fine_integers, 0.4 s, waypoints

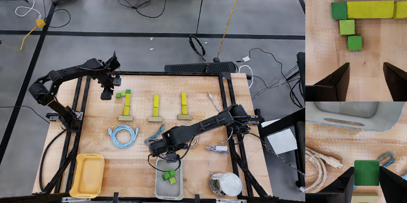R -124 -53 123, 7 14 -99, -16 98 12, 27. L 189 247 98, -1 -14 -99, -100 -1 1, 37. Camera -298 11 1043, 41 0 -91, 2 -100 1
-12363,-5334,12304,-2309,30431,2003,2708,18941,24743,9774,21523,-21362,1313,3654

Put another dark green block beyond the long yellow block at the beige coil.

3197,-5235,9116,-1755,31294,-96,1396,18957,24741,9784,21526,-21371,1318,3638
